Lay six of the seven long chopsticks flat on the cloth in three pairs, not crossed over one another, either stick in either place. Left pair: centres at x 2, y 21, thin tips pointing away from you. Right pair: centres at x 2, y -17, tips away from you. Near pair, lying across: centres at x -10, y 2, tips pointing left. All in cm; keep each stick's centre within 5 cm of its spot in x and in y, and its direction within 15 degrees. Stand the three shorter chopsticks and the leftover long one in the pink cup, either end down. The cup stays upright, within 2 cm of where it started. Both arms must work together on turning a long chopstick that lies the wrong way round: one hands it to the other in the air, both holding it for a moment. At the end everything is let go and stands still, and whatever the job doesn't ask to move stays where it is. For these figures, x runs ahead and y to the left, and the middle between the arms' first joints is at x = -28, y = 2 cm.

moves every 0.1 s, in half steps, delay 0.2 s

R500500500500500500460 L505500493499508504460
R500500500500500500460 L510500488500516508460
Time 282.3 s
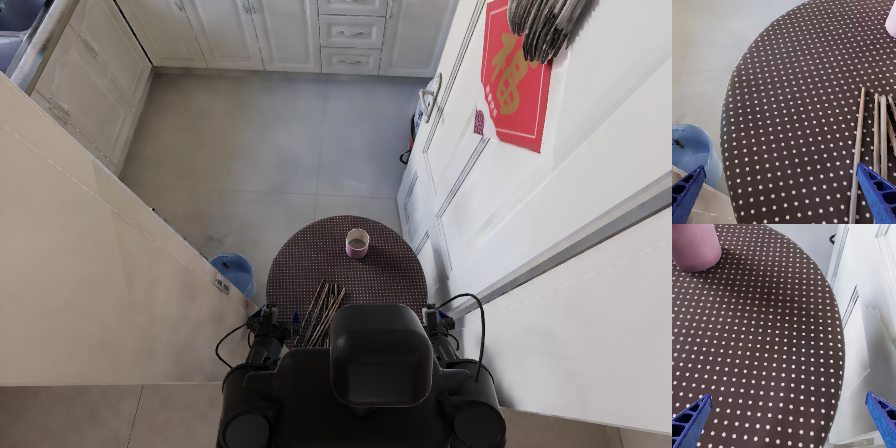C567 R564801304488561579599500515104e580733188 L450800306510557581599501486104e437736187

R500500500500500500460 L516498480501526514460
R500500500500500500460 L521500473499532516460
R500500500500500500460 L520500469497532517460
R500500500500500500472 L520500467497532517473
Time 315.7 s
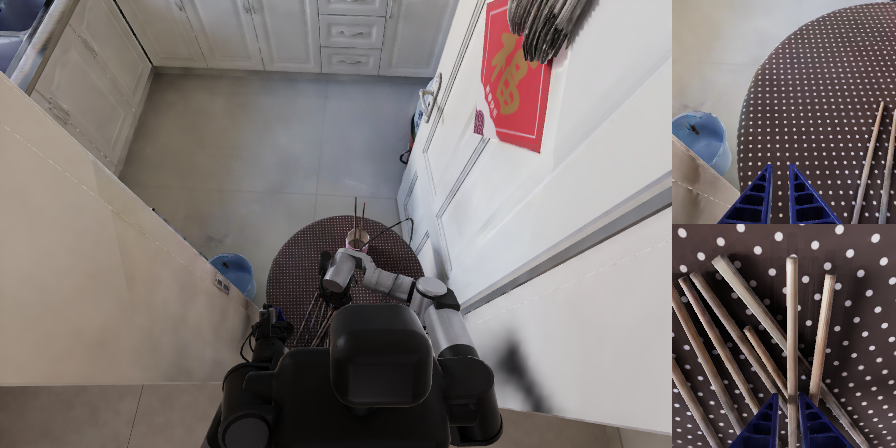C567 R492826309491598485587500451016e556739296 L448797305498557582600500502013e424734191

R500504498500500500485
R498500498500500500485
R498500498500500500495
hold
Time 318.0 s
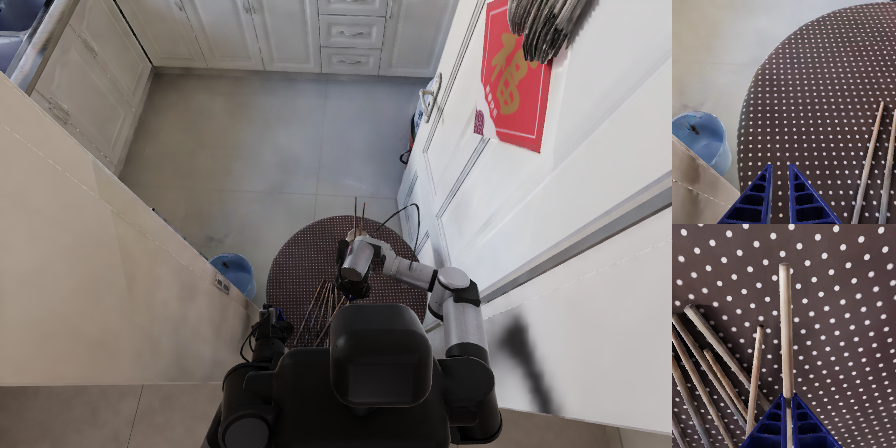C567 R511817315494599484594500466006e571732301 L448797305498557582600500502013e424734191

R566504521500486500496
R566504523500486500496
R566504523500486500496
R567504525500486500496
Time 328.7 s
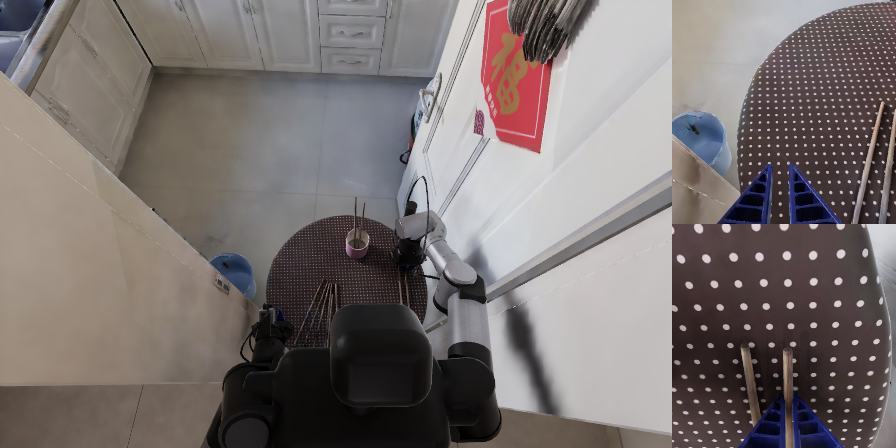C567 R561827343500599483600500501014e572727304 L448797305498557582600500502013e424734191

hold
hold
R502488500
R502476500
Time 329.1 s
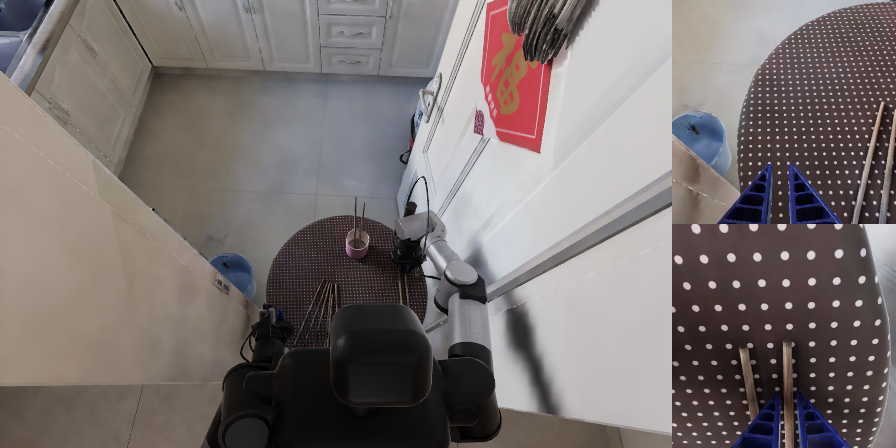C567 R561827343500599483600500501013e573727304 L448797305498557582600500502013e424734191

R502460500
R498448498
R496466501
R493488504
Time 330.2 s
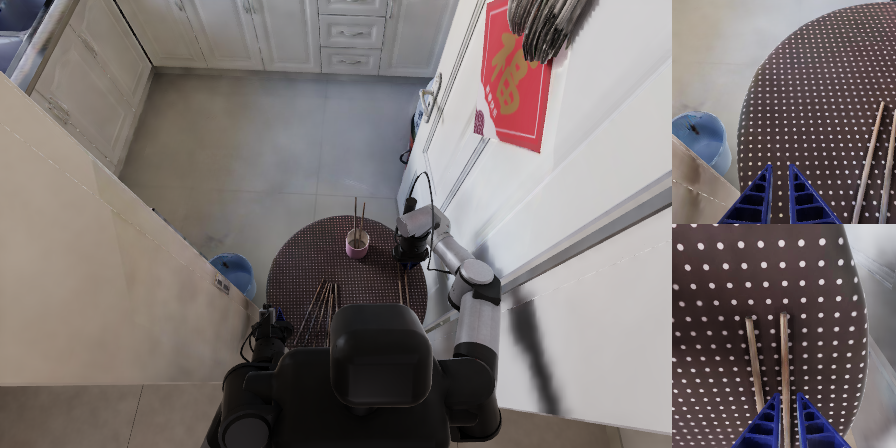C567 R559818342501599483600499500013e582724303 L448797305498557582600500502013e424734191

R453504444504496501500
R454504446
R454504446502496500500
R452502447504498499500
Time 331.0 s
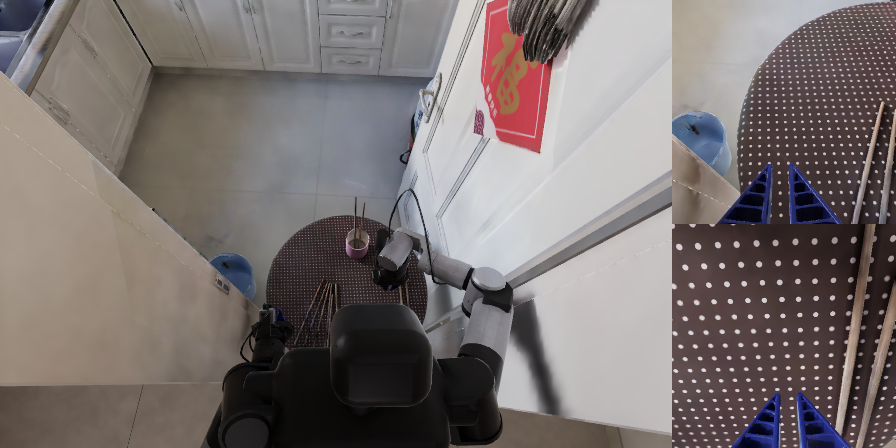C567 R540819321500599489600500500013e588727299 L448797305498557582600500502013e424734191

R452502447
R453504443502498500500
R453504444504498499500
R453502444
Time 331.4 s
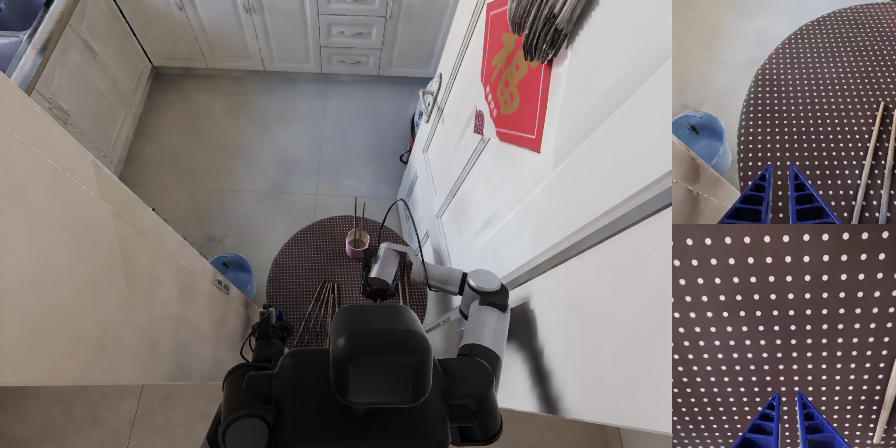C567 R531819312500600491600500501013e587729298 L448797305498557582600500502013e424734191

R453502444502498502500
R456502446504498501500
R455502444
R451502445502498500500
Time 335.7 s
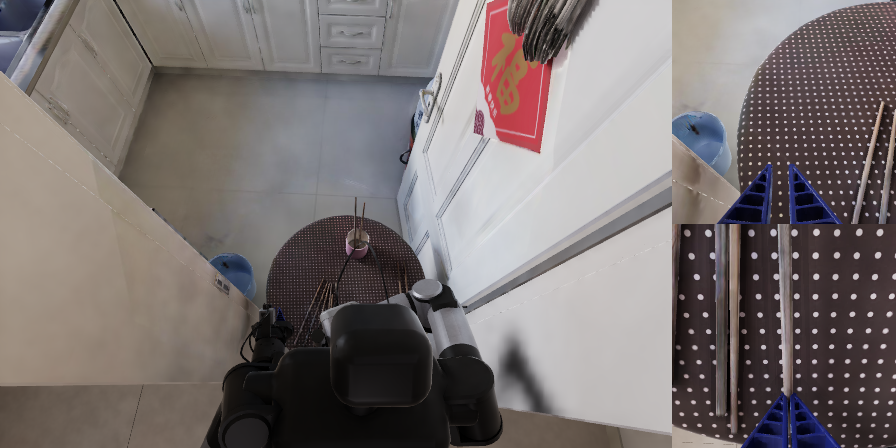C567 R498821275500600500600500503004e559740296 L448797305498557582600500502013e424734191

R497488503
hold
hold
R501496506498490500497
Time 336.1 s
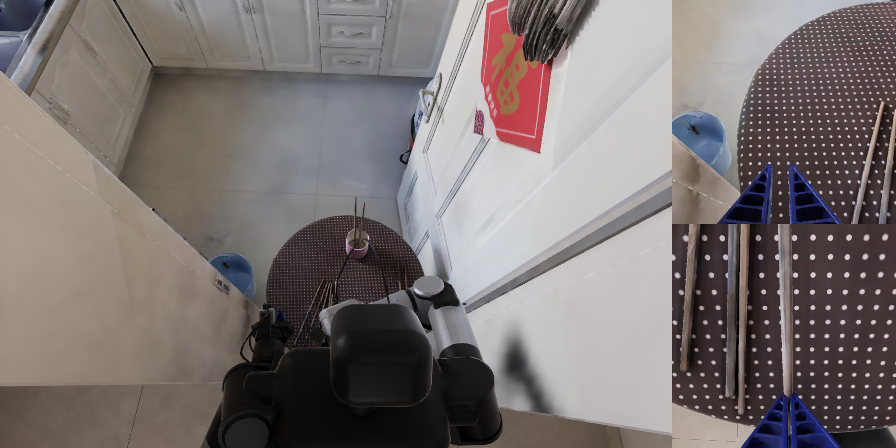C567 R498818276500600500600500503004e559739297 L448797305498557582600500502013e424734191

R501494512498482500497
R499494523498474500497
R500492527498466500497
R501492533498466502497
R500492531498466502497
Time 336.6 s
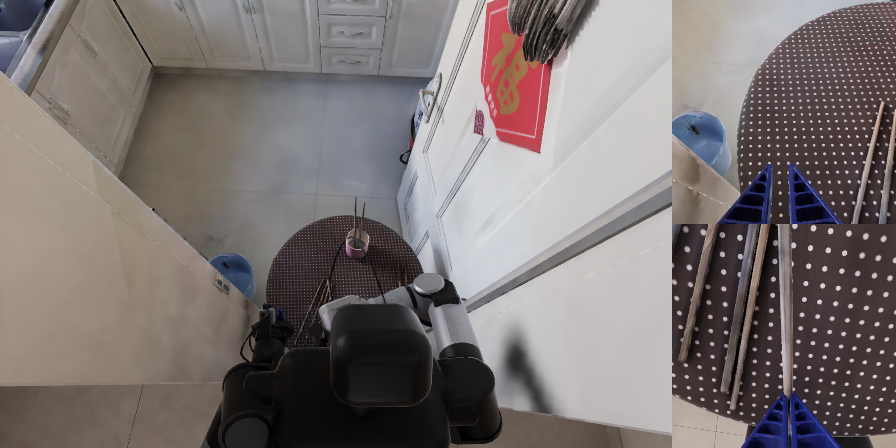C567 R498816279500600498597500523004e558736299 L448797305498557582600500502013e424734191

R502492530498466500497
R500492529498466502497
R502494530498466502497
R504492530496466501497
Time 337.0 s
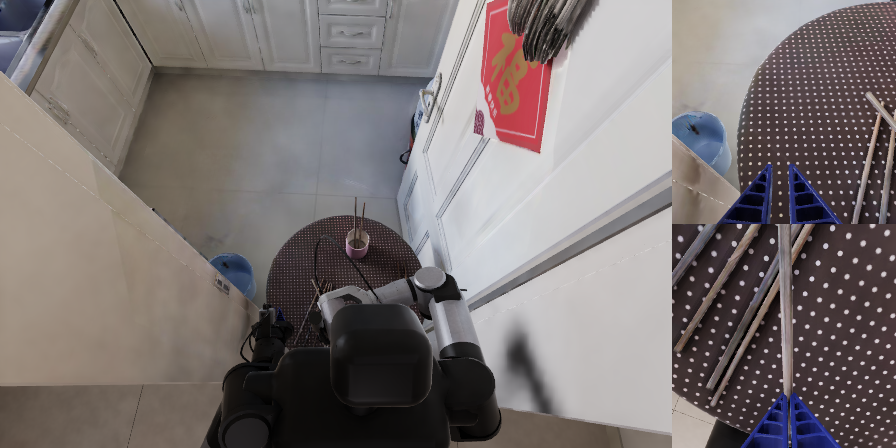C567 R498815284499600496589502545004e558732302 L448797305498557582600500502013e424734191

R502492530498466500497
R500492531498466502497
R502492528498466502497
R505492532498466500497
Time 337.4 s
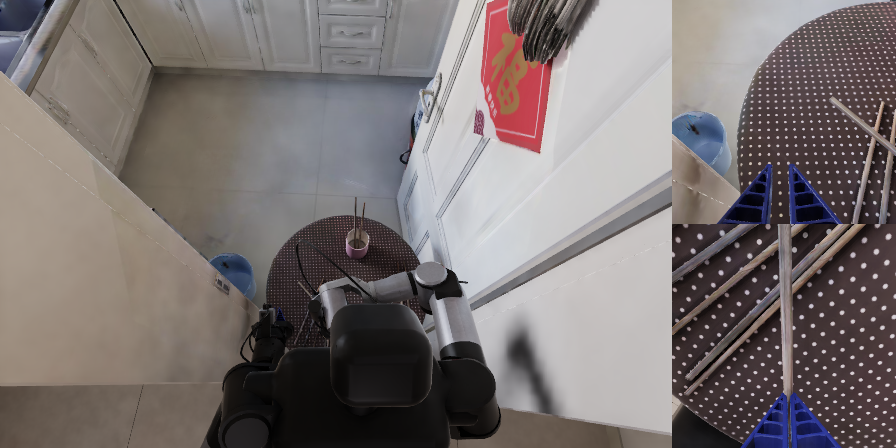C567 R499814290500600493571505570004e558727304 L448797305498557582600500502013e424734191

R504492530498466500497
R502492530498466502497
R504492528497466503497
R504492530496466501497
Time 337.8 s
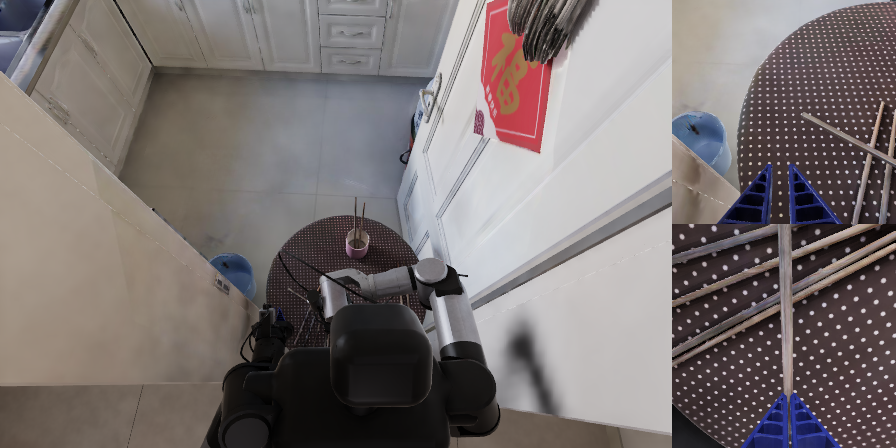C567 R500813295501600492552506585004e557724306 L448797305498557582600500502013e424734191

R503492532498466500497e492476510 L508500498499508506518
R502492530498466502497 L516500497500514510518
R506492529498466500497 L527498494503522516510
R508494529498466500497 L533498493504528520500
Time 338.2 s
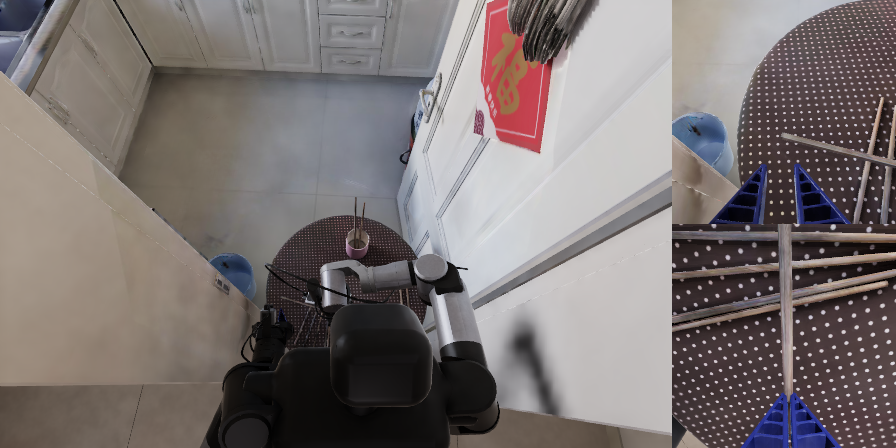C567 R501811301502599490524510597004e556720308 L449797304500557582600504497030e423734191

R508494529498466500497 L534502489502528520500
R508494529498466500497 L536502486502528520500
R509492531498466500497 L538504486502530520500
R509492531498466500497 L535506484503530522500
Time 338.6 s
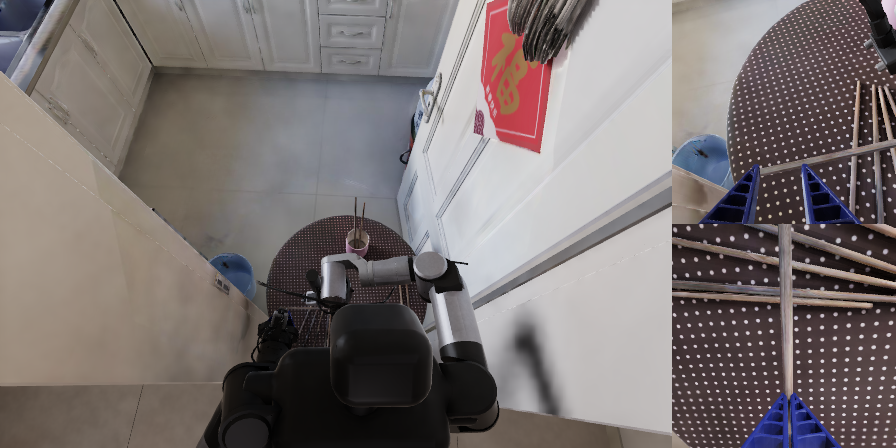C567 R502810306504599489501511599004e556718308 L455797303507556583596517480030e421733192

R509492531498466500497 L535506484505528522500
R509492531498466500497 L535506482502528520500
R509494533498466500497 L534508478502528520500
R509494533498466500497 L532508479504528520500
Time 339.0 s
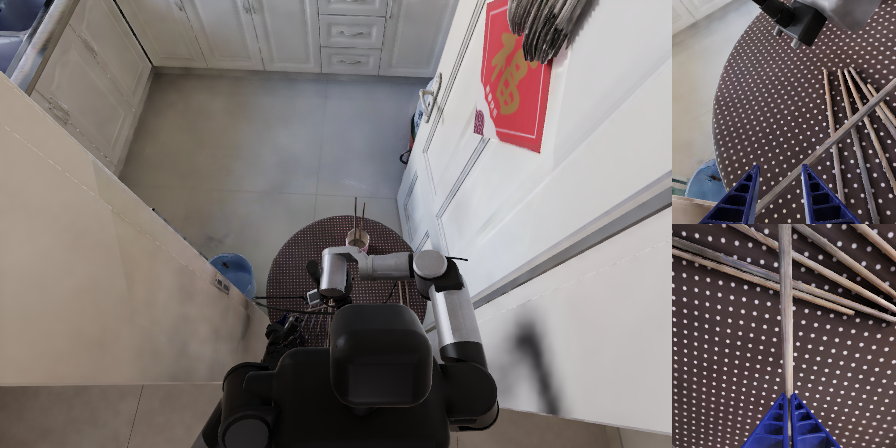C567 R504808313506599488471513595004e555716309 L463798299517556581585534459030e417731193

R508494529498468500497 L530512477502526518500
R507494523498474500497 L525510482501522516500
R506494519498480500497 L521506485503518514500
R504496511500490498497 L512504491502510508500
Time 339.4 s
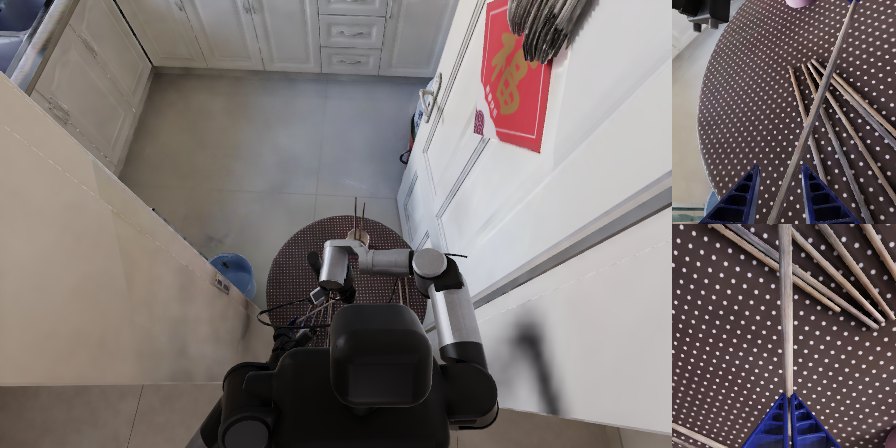C567 R505807319508599488449514585004e554714310 L469800295524557579570546446030e414731195

R504498509500492498497 L509504492499508506500
R502498510498488500497 L509504492499510506500
R504498509498488500497 L511504494501510506500
R502498510500490500497 L511502494501508506500
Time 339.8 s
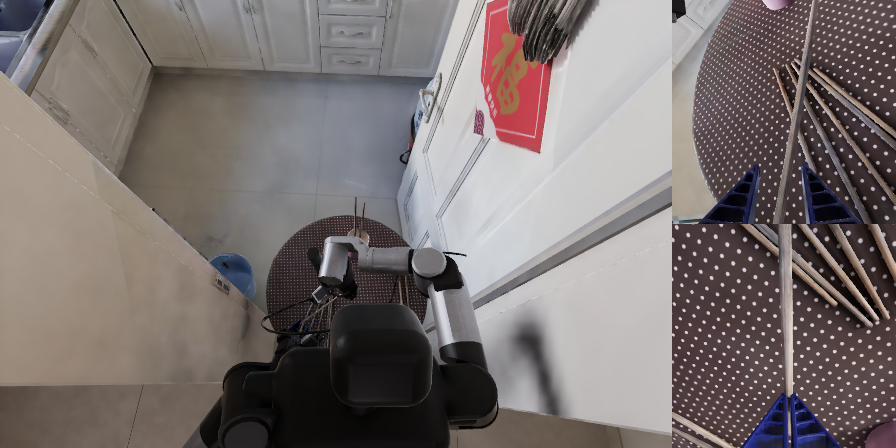C567 R506806321510599488442515580004e554713310 L471801293526558577563550441030e413731196

R502496510500492500497 L510504492501508506500
R502496510500490500497 L509504494501510506500
R502498508500492500497 L507504494501508506500
R503500505 L505502497
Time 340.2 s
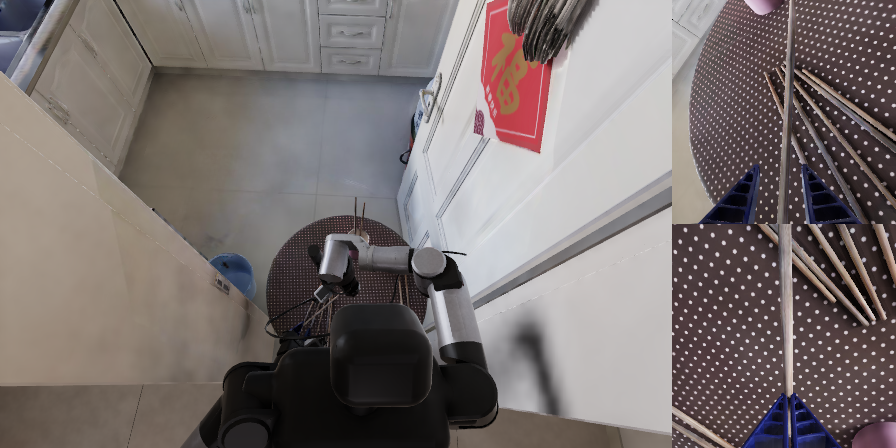C567 R506806323510599488436515575004e554713310 L473801292528558576558553438030e412731196

R502500502
hold
hold
hold
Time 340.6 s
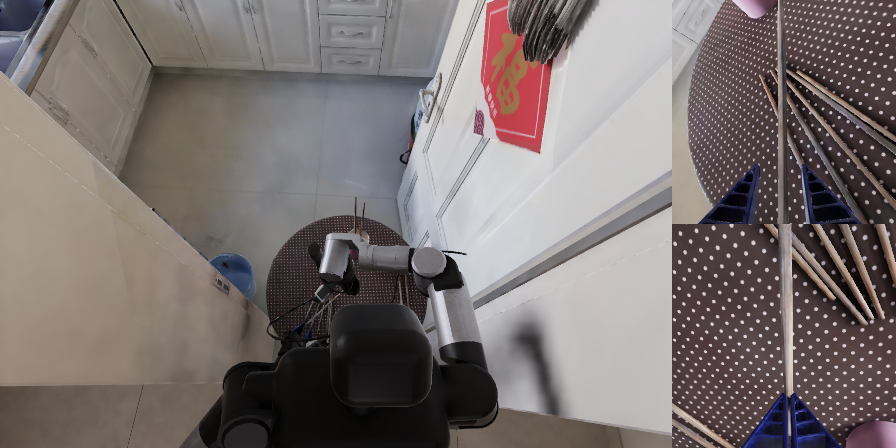C567 R506806323510599488435515574004e554713310 L473802291528558576556554437030e412731197

L502506510
L503512516
L504512520
L505512513
L504508511
L504508509
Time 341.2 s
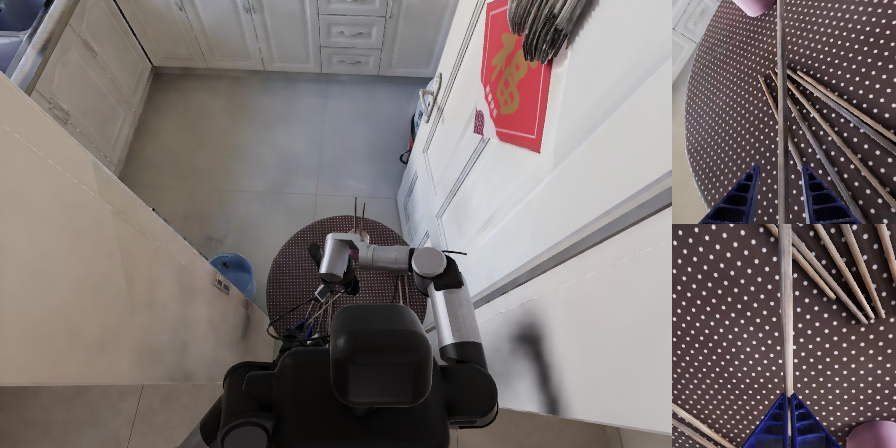C567 R506806323510599488435515574004e554713310 L474804294528559576556554437030e412734199

L502506510
L502504508
L502504508
L504506507
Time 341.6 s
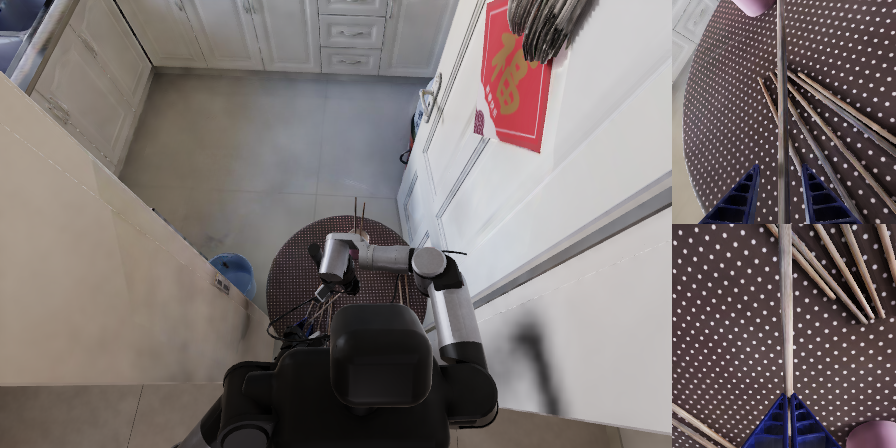C567 R506806323510599489435515574004e554713310 L474805296528559576556554437030e412736201

L503504505
L502502502500500500469
L500500500500500500469
L500500500500500498483
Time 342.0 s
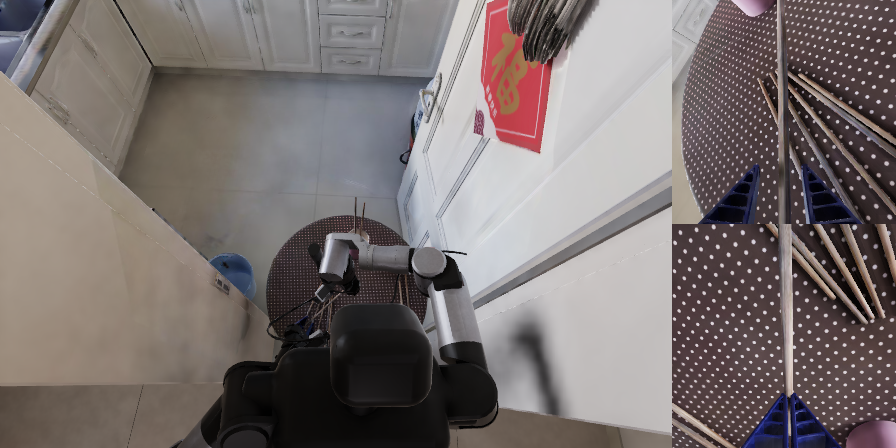C567 R506806323510599489435515574004e554713310 L475806297528559576556554437017e413737202

L500500502500500500494
L500498502500500500494
L498498500500500500494
L498500500
hold
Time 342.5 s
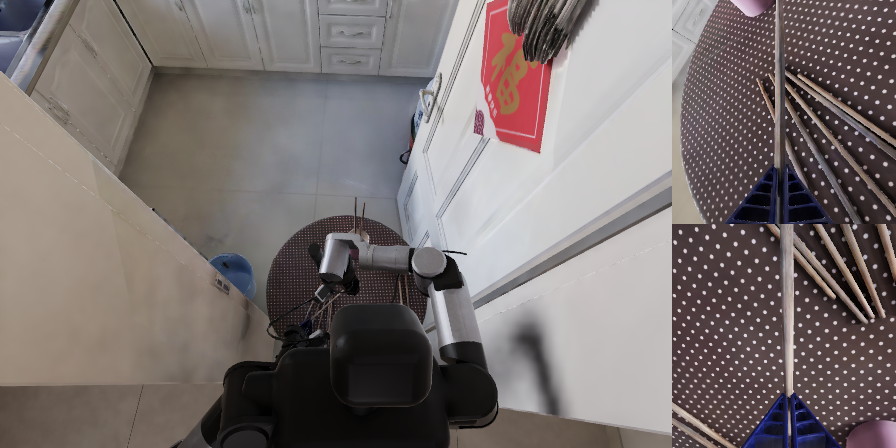C567 R506806324510599489435516574004e554713310 L475806297528559576556554437006e413737202

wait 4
R500500500500500500514
R500500500500500500514
R500500500500500500510
hold
hold
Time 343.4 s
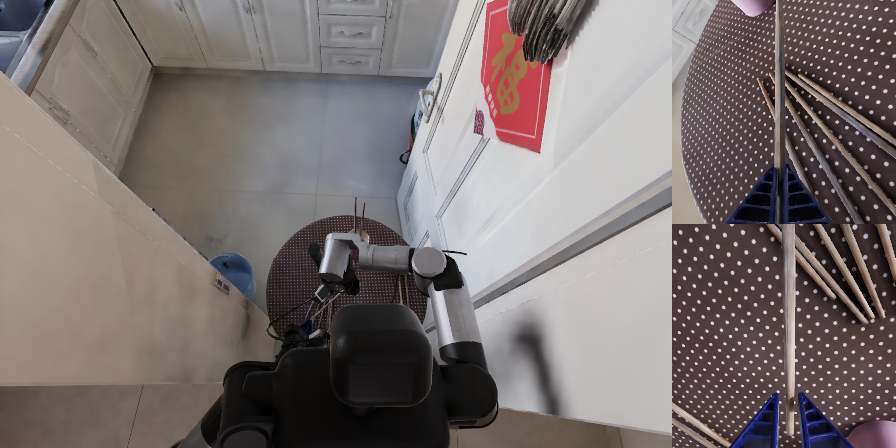C567 R506806323510599488435516574016e554712310 L475806297528559576556554437006e412737202

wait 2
R498486502
R497472503
R493452508
R491442508
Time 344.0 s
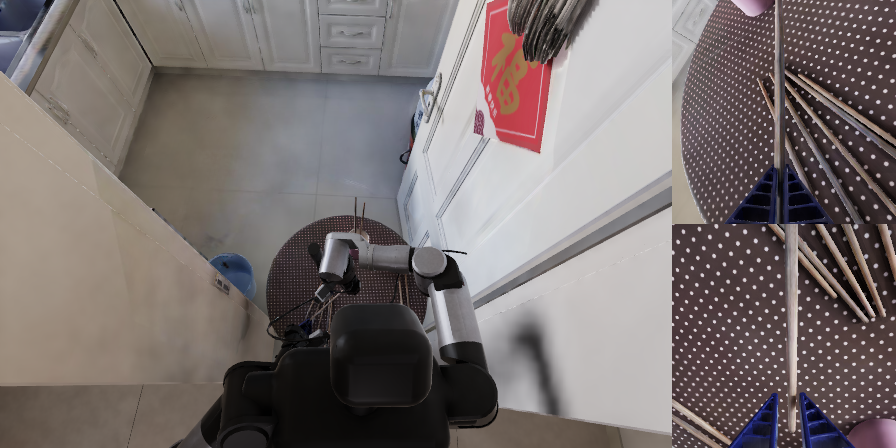C567 R506803324511599488435516574016e554711310 L475806297528559576556554437006e413737202

R493462508 L494504501499492494494
R497488503 L488508503496484489494
L480514502493476485494
L475516505492472483494
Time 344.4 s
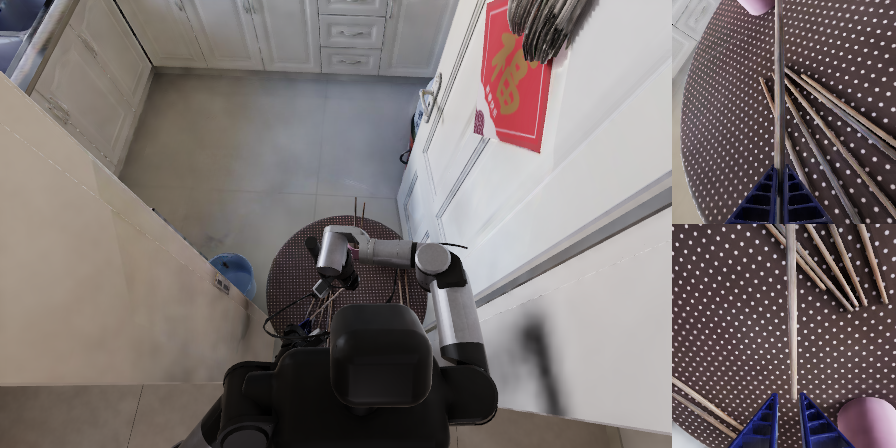C567 R505796325510599489435515574016e554707311 L474807297527558577561551440006e414738201

L472520504490470482494
L474520503490470482494
L475518505490470482494
L472518504492468481494
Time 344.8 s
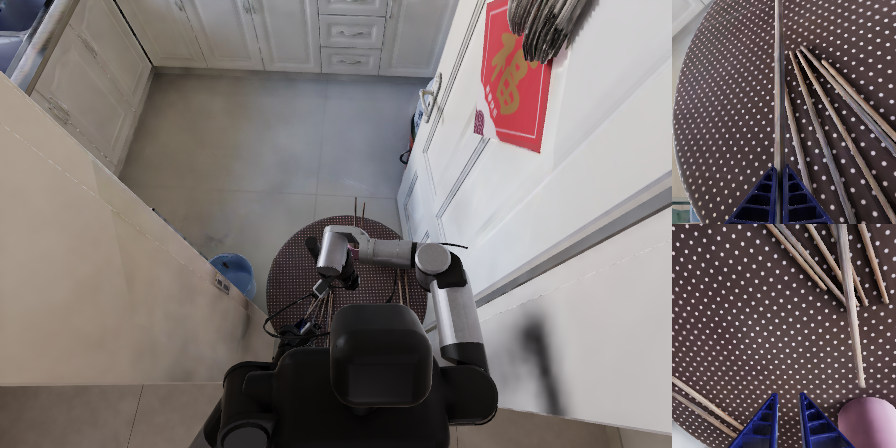C567 R505796325511599489435515574016e554707311 L468810299518560578579538452006e419739198

L472518504492468481494
L474520502490470482494
L473518506492470481494
L473518506492468481494
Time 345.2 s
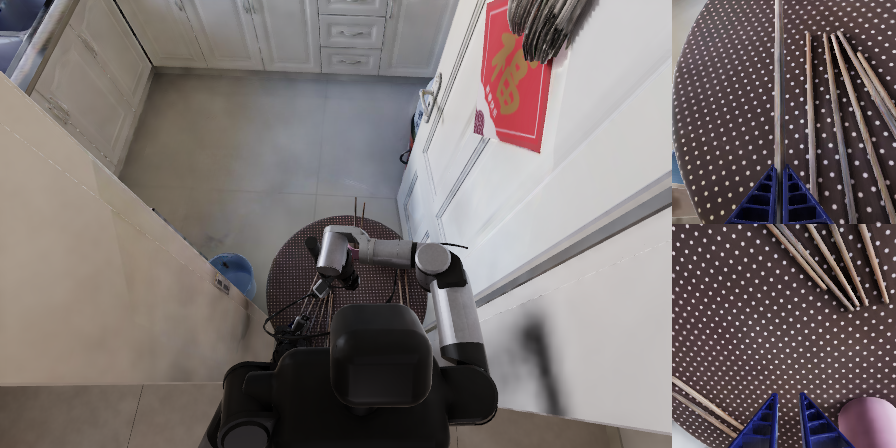C567 R505796325511599489435515574016e554707311 L463814299510563577593522470006e425741196

L472522504490468482494
L474522503490470480494
L477530507492474483494
L479540507495476487494
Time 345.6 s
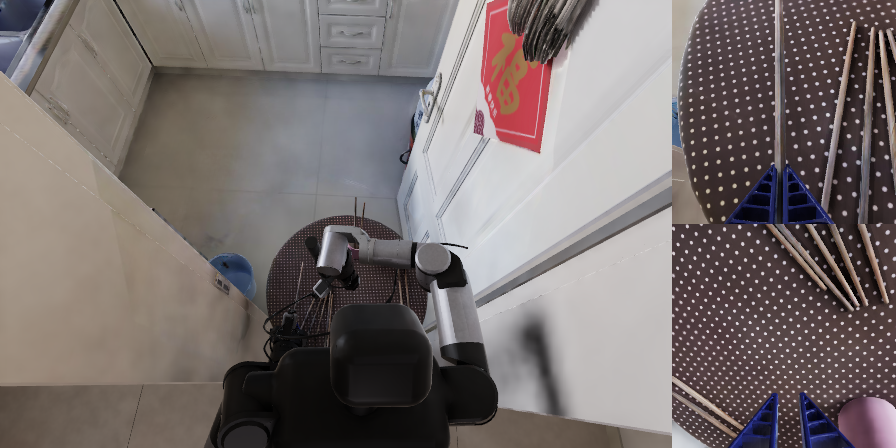C567 R505796325510599489435515574016e554707311 L458818300502568573599506491006e429743196

L488544503496486493494
Re498490502 L496542501
Re498490502 L500524502500500500514
L500508500500500500507
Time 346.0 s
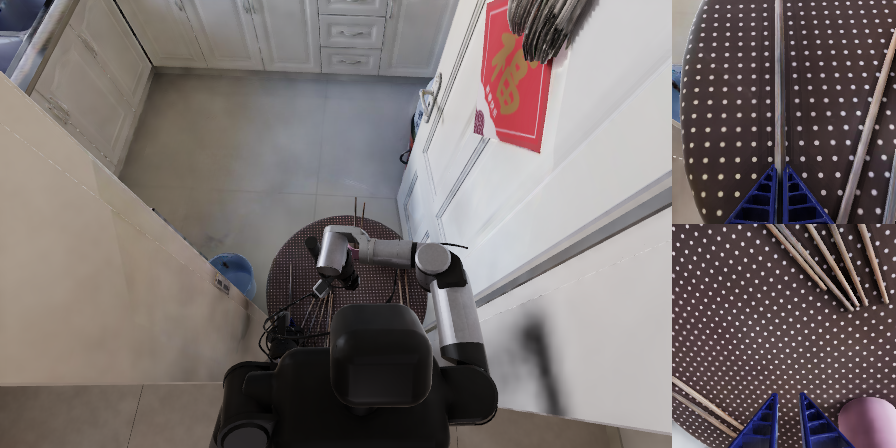C567 R505796324510599488435516574016e554707311 L455826301499570572600500502006e432746197

hold
hold
hold
hold
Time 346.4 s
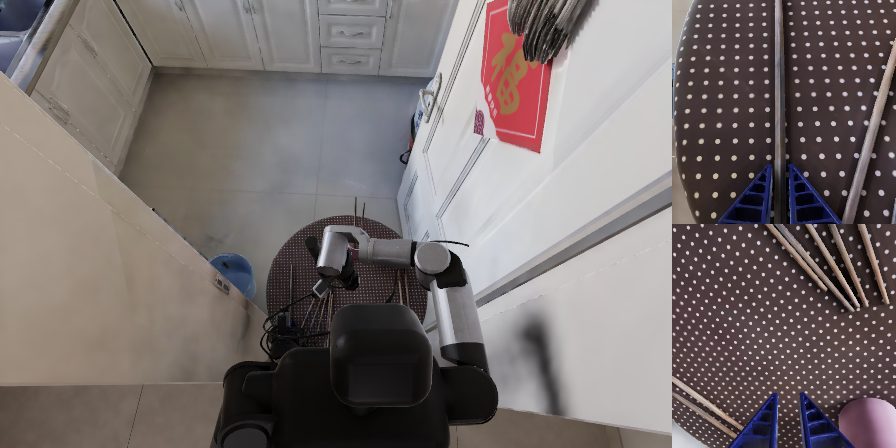C567 R505796325510599488435516574016e554706311 L455827301499570572600500502013e433746198

hold
L500488502
L500476502
L502482500
L503486495
L503484495
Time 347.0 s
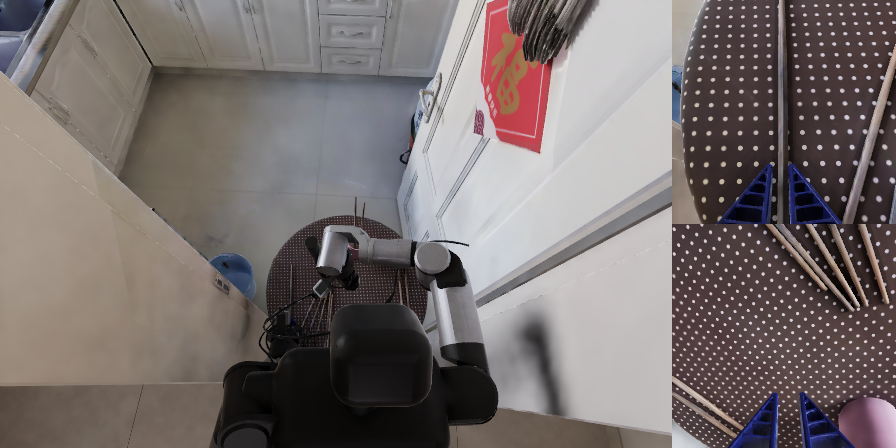C567 R505796325510599488435516574016e554706311 L455825302498569572600500502013e432746198

L503482497
L503486497
L503488497
L503490497
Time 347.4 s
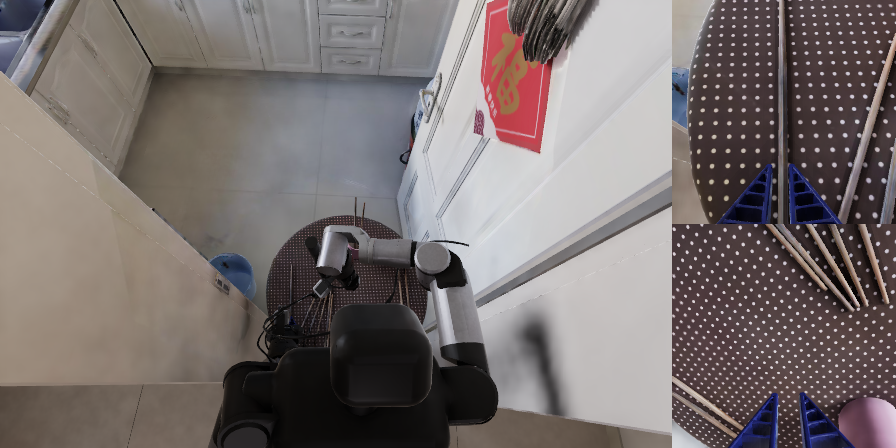C567 R505796325510599488435516574016e554706311 L455821302498569572600500502013e431745197

L503490495
L503490495
L503492495
L503496497
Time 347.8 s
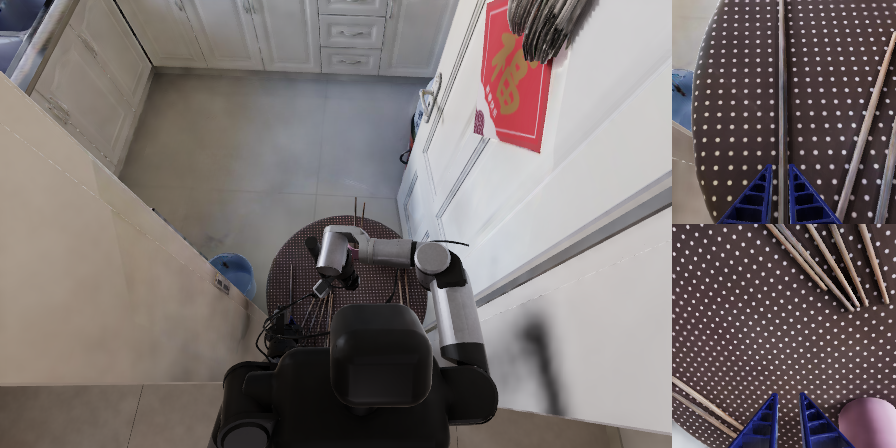C567 R505796325510599488435516574016e554706311 L455819302498569572600500502013e431744197

L502500498
L502502498
L502500498
hold
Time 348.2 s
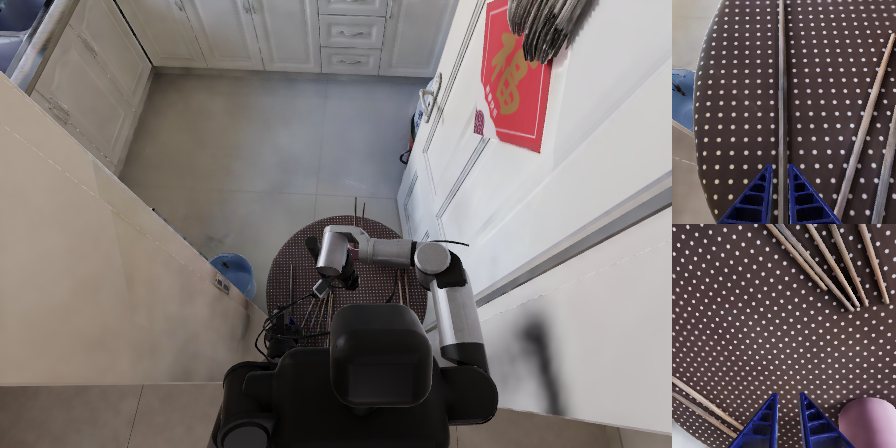C567 R505796325510599488435516574016e554706311 L455818301498569572600500502013e430744196

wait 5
R498504500502508502500
R498506500505516503500
R498510500507524505500
R496514501509532504500
R496516501511532504500
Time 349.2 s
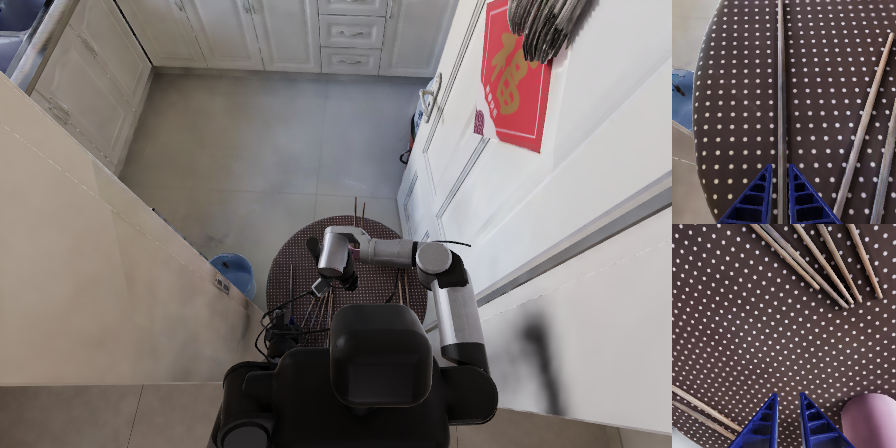C567 R505797325507599491444511582016e555706311 L455818301498569572600500502013e430744196

R498514500511532506500
R500514500509532506500
R502512502509532504500
R505512503511532504500
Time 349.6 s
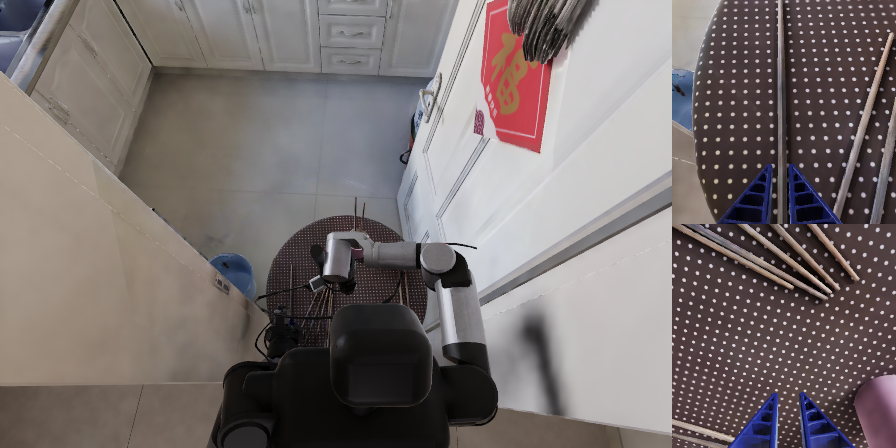C567 R504799326502600498464503593016e558707311 L455818301498569572600500502013e430744196

R505510505511532504500
R507512505509530504500
R505510505509530506500
R509510504511532506500
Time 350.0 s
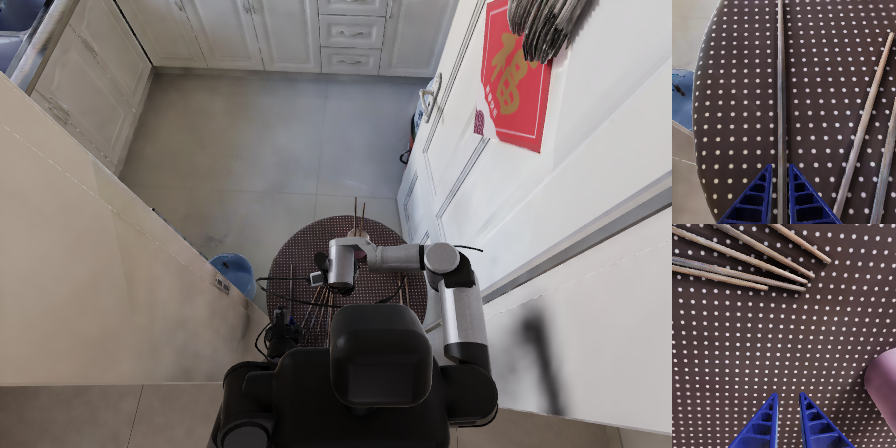C567 R505801328499600507491493599016e561709311 L455818301498569572600500502013e430744196

R513508505511532504500
R515508505509532504500
R518508506509532504500
R519508504511532504500
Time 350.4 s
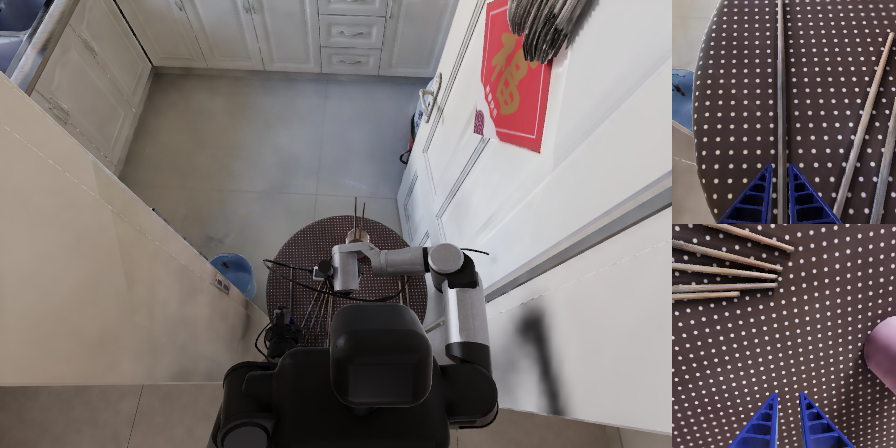C567 R507803329498599515514486598016e564710311 L455818301498569572600500502013e430744196

R517506504511532504500
R521506504509532504500
R526504505509532506500
R527504502511532506500
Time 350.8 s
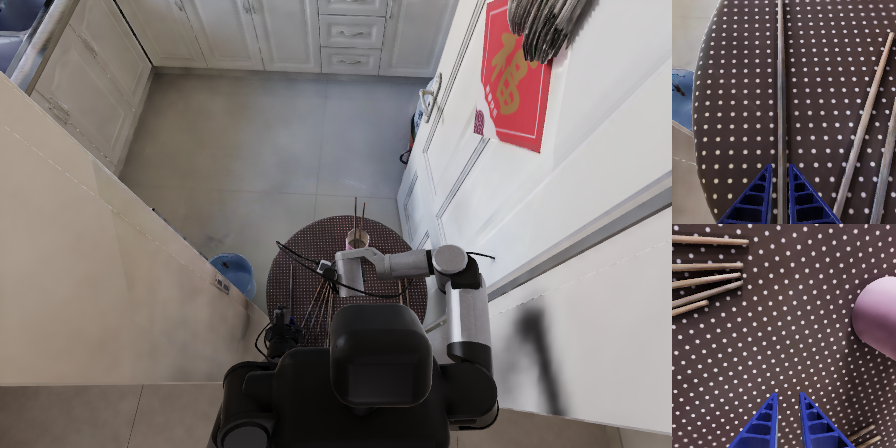C567 R510804331499597523538479590016e567711311 L455818301498569572600500502013e430744196

R527504500511532504500
R529506500509532504500
R529504502509532504500
R533502499509532504500
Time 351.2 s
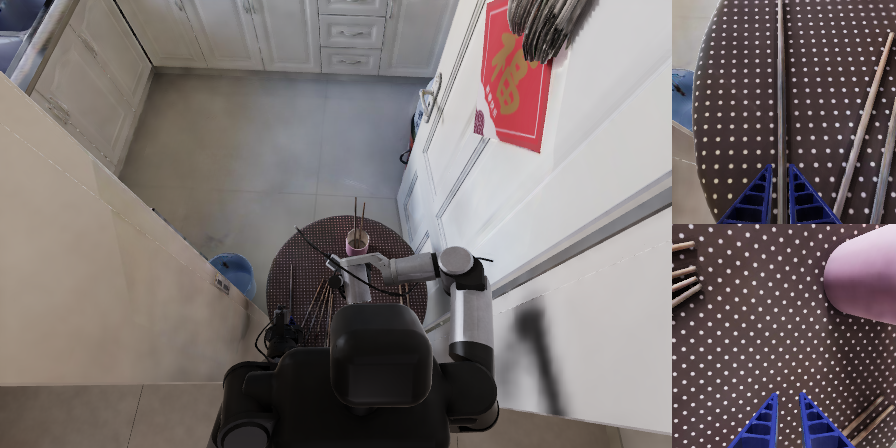C567 R516804333502595531560474575016e570713310 L455818301498569572600500502013e430744196

R532502497511532504500
R534502497511534504500
R536502494509532506500
R536500496509532506500
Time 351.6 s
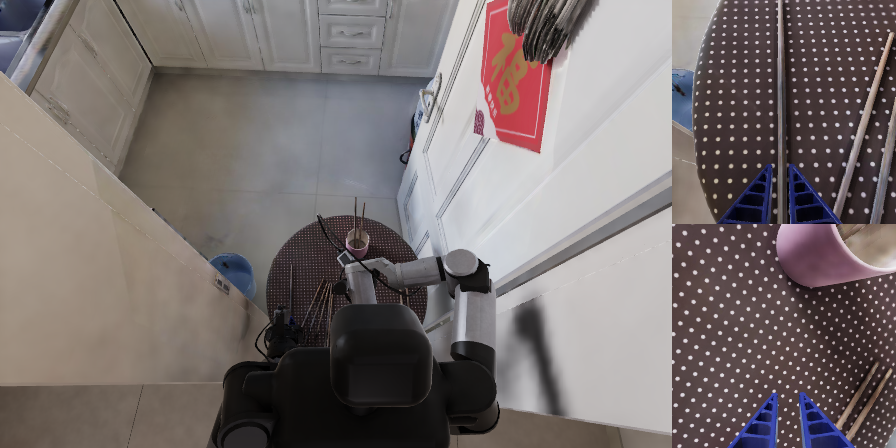C567 R523805333509592538580470552016e575716308 L455818301498569572600500502013e430744196

R536500494511534504500
R535500491511532504500
R538502486509532506500
R536500488509530506500
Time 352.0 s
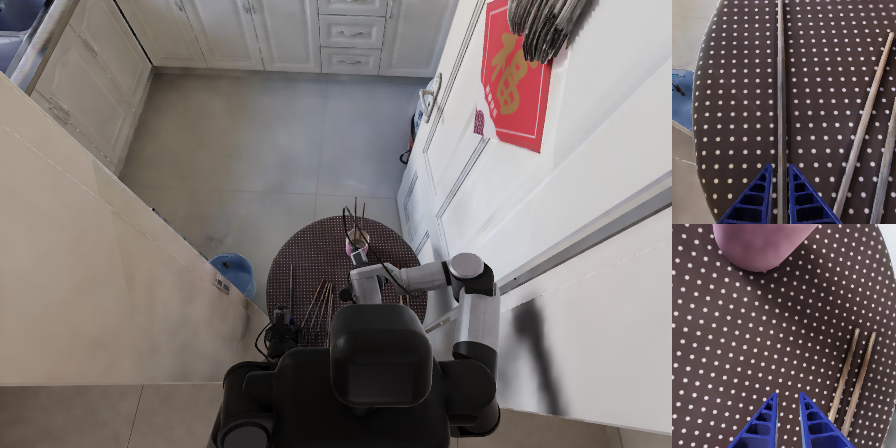C567 R530805332515589542590470531016e578719307 L455818301498569572600500502013e430744196

R530500489509524504500
R525500491507520503500e506494501
R513500493502512502500e499486506
R512498497502508500500
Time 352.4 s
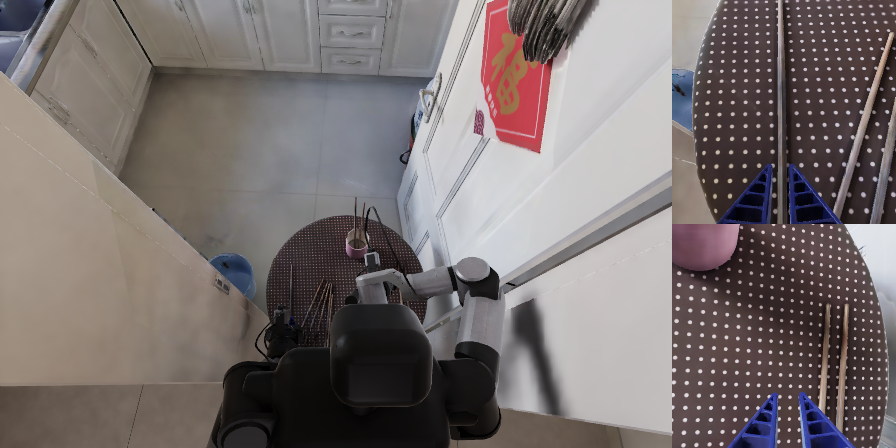C567 R538805330521587545596472509016e582721305 L455818301498569572600500502013e430744196

R513500495502510502500
R513502493502510502500
R511502494502508502500e499488504
R511500496504508501500e497484507
